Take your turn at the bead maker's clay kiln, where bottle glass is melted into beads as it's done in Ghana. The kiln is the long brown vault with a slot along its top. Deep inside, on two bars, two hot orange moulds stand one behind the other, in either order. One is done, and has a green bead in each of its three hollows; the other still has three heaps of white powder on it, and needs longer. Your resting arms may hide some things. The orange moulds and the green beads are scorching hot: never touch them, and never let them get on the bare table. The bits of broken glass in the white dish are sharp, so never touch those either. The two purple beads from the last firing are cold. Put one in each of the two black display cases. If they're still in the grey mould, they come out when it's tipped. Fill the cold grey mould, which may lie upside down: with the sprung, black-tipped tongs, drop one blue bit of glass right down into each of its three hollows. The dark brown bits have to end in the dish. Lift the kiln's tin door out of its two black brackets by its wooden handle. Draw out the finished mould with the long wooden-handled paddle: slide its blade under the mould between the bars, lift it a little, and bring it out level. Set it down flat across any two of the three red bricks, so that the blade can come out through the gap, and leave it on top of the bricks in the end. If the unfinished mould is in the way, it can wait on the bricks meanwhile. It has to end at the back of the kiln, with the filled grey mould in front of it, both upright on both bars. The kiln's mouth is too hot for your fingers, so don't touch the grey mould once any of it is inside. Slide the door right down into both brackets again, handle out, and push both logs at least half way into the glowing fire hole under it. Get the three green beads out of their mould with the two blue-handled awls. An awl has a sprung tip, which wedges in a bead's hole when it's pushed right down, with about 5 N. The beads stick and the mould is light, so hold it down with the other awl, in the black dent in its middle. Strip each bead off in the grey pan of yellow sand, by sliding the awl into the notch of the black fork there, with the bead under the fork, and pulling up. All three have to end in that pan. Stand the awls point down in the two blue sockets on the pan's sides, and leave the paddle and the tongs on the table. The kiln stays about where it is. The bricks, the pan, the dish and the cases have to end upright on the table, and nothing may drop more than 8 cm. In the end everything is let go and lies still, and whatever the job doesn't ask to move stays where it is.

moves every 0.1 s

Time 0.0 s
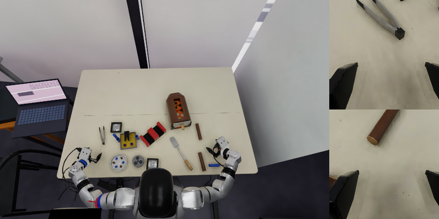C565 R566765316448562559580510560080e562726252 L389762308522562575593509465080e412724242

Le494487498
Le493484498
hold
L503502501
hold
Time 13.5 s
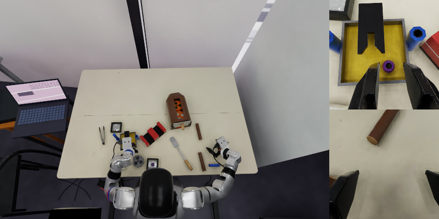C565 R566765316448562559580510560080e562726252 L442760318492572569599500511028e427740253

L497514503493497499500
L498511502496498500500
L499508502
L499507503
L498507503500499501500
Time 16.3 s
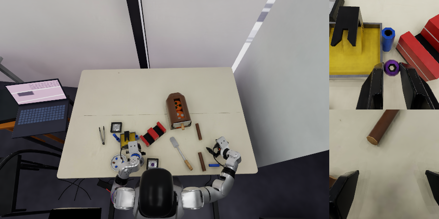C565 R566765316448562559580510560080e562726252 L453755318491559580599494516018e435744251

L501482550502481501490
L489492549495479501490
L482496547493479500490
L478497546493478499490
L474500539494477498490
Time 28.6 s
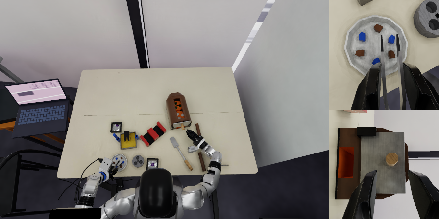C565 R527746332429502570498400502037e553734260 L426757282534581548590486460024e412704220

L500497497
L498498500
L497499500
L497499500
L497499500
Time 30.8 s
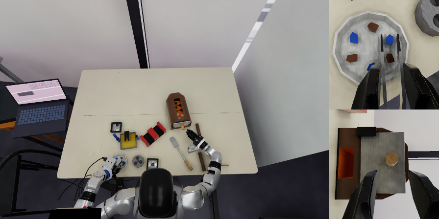C565 R527746332429502570498400502037e553734260 L428763283534583543589485458024e410705224

L501503499
L501502499
hold
hold
hold
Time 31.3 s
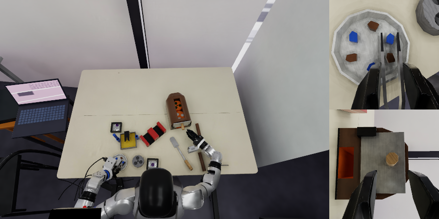C565 R527746332429502570498400502037e553734260 L428764283534584543590486458024e410705224

L501500500500501499487
L501500500500501499487
L500500500500500500492
L500500499500500500493
L500500499500500500493
L501500500500500500493
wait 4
L500492499
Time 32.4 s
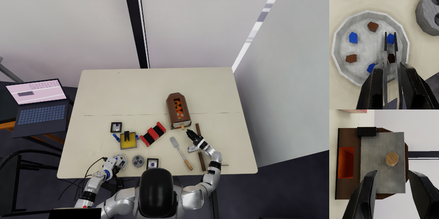C565 R527746332429502570498400502037e553734260 L428764283534583543589486457018e410705224

L500484499
L504480502503506498490
L508482505506511495490
L509490506509516495490
L508496507511518495490
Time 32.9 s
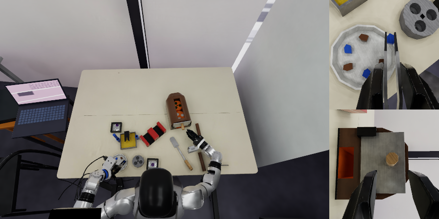C565 R527746332429502570498400502037e553734260 L431758284544579543582484445018e410704223

L509501505510519495490
L510502504510519494490
L510503502509519494490
L510503502509519494490
L510503501509519495490
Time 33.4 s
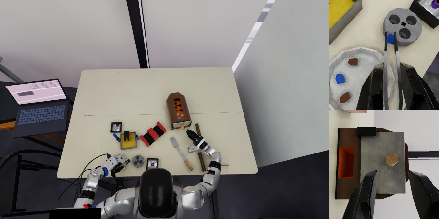C565 R527746332429502570498400502037e553734260 L436758286563568538561487422018e410708226

L510503501509519495490
L509503500508518495490
L508504500507516495490
L507503498505513496490
L507503499505513496490
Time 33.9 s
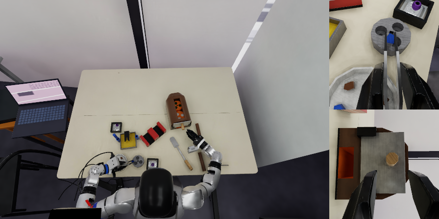C565 R527746332429502570498400502037e553734260 L441759286576558528540493409018e410714230

L507502499506513496490
L506502500506512496490
L504502498503508498490
L501501499501504499490
hold
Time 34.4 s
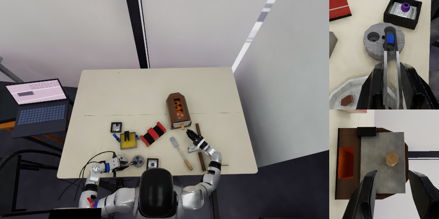C565 R527746332429502570498400502037e553734260 L443760286582554521528496404018e410718233

hold
L501498501
L501498501
L501498501
L501499501
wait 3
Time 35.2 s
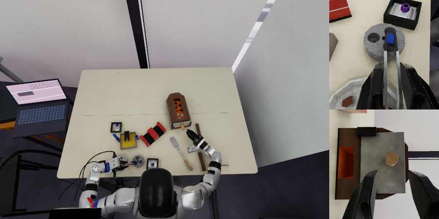C565 R527746332429502570498400502037e553734260 L443759286582553521527496404018e410718233

hold
L500503499500500503490
L499506498500499506490
L499507498500499506490
L499508499500499504490
L498508501
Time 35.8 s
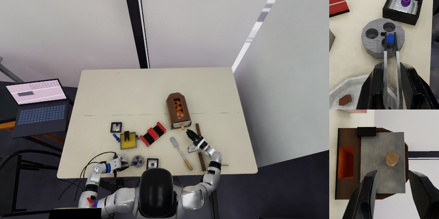C565 R527746332429502570498400502037e553734260 L443761286579557522528498404018e410717233

L499506500
L498504499
L499502499
L499502500
L499502500
L499502499
L499502500500500501514
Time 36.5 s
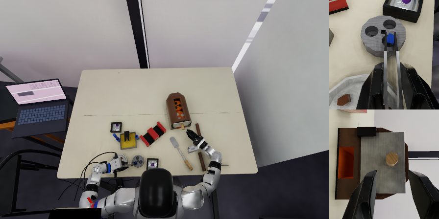C565 R527746332429502570498400502037e553734260 L443763285579558522528498404020e410718233

L499501500500500501514
L499501500500500500510
hold
hold
hold
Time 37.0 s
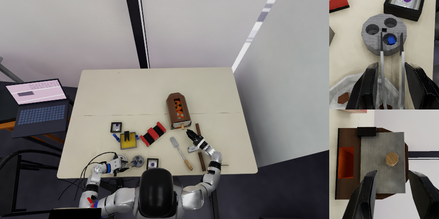C565 R527746332429502570498400502037e553734260 L443763286578558522529498404031e411719233

L500500500502500496500
L500501500503500491500
L499502500504500488500
L499501499504499487500
L499501498502499491500
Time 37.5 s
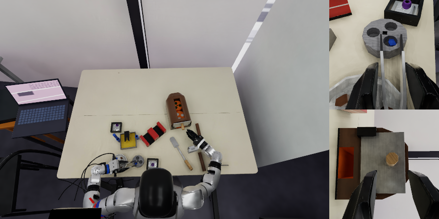C565 R527746332429502570498400502037e553734260 L442764286585546525529499404031e413724233

L499500499501500496500
L500499500500500498492
L501499500500500499492
L501498500500500499495
hold
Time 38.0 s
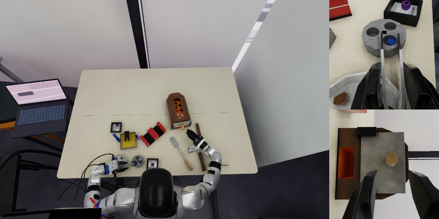C565 R527746332429502570498400502037e553734260 L442764286586544525529499404025e413724233

hold
hold
hold
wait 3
L496492500498496501500
L491485500496493503500
